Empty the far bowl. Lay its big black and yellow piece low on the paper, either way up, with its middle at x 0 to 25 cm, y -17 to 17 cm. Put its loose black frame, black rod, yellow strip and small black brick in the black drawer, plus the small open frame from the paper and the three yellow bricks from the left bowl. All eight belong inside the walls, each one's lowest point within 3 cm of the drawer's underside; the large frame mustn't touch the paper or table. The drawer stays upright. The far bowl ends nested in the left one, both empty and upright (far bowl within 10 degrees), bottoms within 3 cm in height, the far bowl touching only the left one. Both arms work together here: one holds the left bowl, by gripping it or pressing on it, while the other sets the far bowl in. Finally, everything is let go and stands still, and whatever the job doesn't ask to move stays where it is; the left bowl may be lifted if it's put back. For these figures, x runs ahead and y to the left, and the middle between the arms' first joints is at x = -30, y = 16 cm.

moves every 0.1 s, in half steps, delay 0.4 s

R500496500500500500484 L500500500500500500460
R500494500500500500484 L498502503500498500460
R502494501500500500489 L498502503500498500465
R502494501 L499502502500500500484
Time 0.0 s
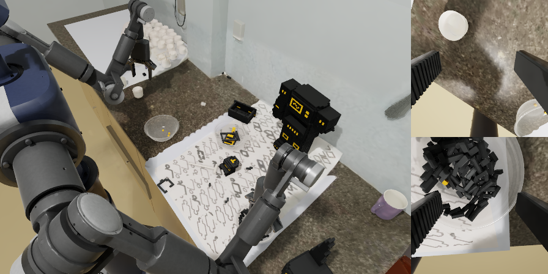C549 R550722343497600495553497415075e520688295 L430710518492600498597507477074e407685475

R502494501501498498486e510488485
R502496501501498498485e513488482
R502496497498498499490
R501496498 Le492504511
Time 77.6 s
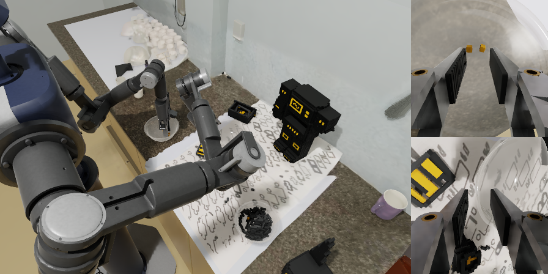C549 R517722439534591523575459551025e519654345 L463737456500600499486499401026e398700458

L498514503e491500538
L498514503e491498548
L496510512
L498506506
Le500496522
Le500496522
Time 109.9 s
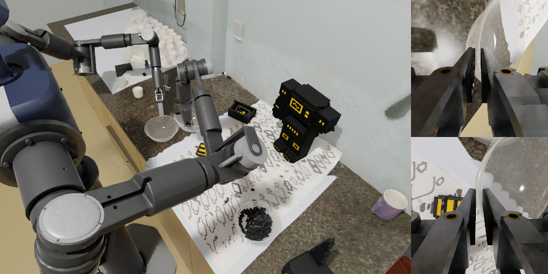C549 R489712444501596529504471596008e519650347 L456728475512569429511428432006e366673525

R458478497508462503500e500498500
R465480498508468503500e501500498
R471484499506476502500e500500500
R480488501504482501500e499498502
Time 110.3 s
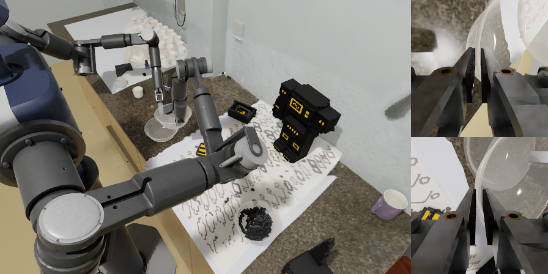C549 R477708444487595530469468589008e519650347 L456728475512569429511428432006e366673525

R488494499503490500500e500498500
R496498499e500500500
hold
hold
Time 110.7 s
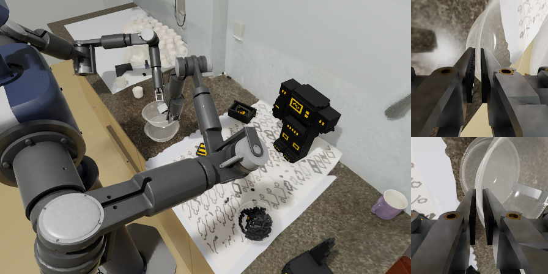C549 R470704443479593531450463578008e519650347 L456728475512569429511428432006e366673525

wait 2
R502532501499500502500e496518495
R503590500495500504500e489548488
R501602496493500503500e485552487
R497556493e491530492
R498514496
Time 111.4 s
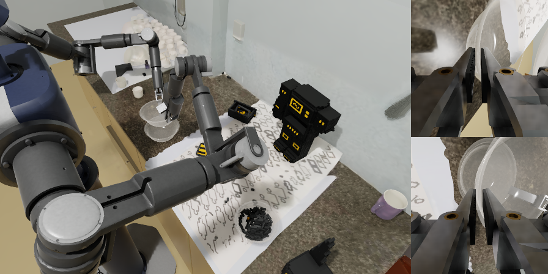C549 R468704444478592531448461576008e519651347 L456728475512569429511428432006e366673525

hold
hold
hold
R503504500
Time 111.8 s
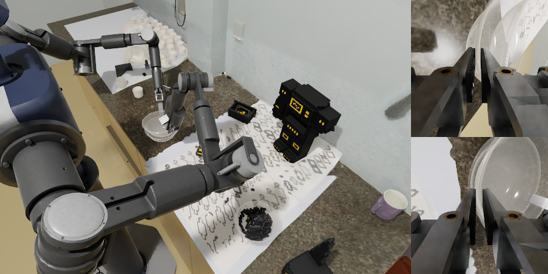C549 R468718443477593528448464577008e517657345 L456728475512569429511428432006e366673525

R504510501
R503510500
R500508500
R500506500
hold
L499502502500500500514
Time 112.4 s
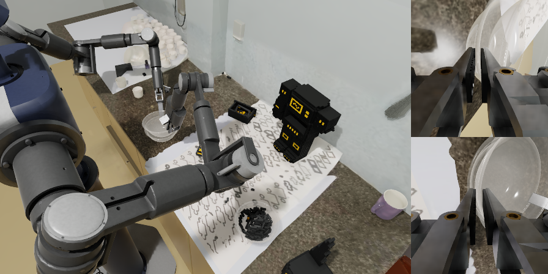C549 R469719443476593528448463577008e517658345 L456728475512569429511428432006e366673525

L498504503500500500506
L497500508
L495494511
L496492512
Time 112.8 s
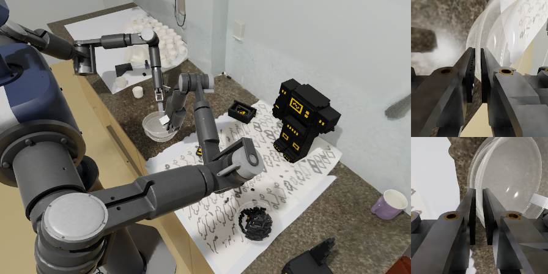C549 R469719443476593529448463577008e517658345 L456729475512569429511428432007e366673525

L495492514
L498498510
L500504507
R500506503 L504508498
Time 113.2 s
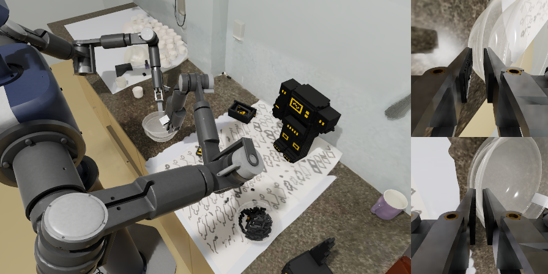C549 R469719443476593529448463577008e517658345 L455728476512569429511428432012e366673525

R499512504 L507510490
R498514503 L503506492
R499514502
R499508502
